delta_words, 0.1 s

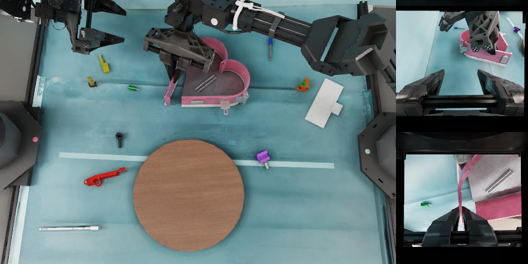R -23 765 352, -14 91 -39, 93 -1 -36, 3. L -147 711 453, 96 27 -1, -1 1 -100, 64. Camera 815, 4 96 27, 100 -4 0

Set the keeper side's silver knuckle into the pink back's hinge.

R right 6 up 3 away 8 tipaway 1 ccw 1 close 3 L right 0 tipaway 0 open 1
